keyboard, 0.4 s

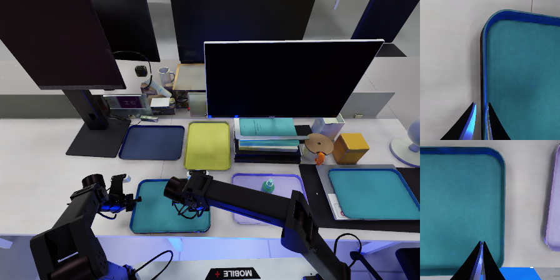R -52 736 295, 1 95 31, 100 -2 2, 0. L -319 789 316, 25 91 33, 96 -27 2, 13. Camera 826, -2 78 62, 100 2 0

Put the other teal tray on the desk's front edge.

L> d2 r7 x13
